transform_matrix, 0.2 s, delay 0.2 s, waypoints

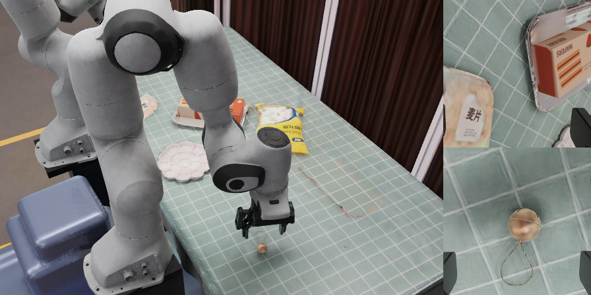R 283 -366 55, -1 0 -100, -93 37 1, 85. L 269 419 170, 34 -52 -79, 42 -66 62, 84. Camera -175 -952 1029, 36 64 -68, 87 -50 0
right matrix: -0.373 -0.928 -0.005 0.283 -0.928 0.373 0.003 -0.366 -0.001 0.006 -1.000 0.055; gripper: 0.085
left matrix: 0.841 0.422 0.339 0.269 0.542 -0.662 -0.518 0.419 0.006 0.619 -0.785 0.170; gripper: 0.084

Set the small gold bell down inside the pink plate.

right matrix: -0.373 -0.928 -0.005 0.280 -0.928 0.373 0.003 -0.371 -0.001 0.005 -1.000 0.053; gripper: 0.055
left matrix: 0.838 0.426 0.339 0.268 0.545 -0.661 -0.516 0.419 0.004 0.618 -0.786 0.170
